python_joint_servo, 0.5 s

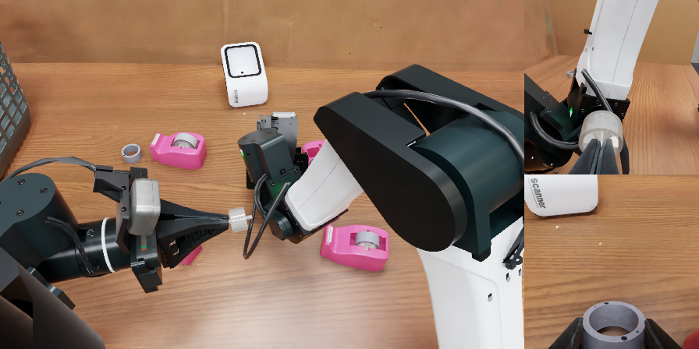R joints 35 123 51 39 31 18, 448 -47 27, 90 0 -43, 0 -100 0, 34. L joints -21 72 7 62 54 1, 198 25 180, 25 -97 -1, -97 -25 2, 3. Camera -22 -31 545, 63 1 -78, 2 -100 0
right.servo_j([0.610, 2.141, 0.883, 0.677, 0.545, 0.320])
right.gripper.move(0.034)
left.servo_j([-0.360, 1.252, 0.114, 1.080, 0.947, 0.026])
left.gripper.move(0.003)

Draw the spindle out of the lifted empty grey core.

right.servo_j([0.605, 2.146, 0.883, 0.682, 0.537, 0.317])
right.gripper.move(0.031)
left.gripper.move(0.000)
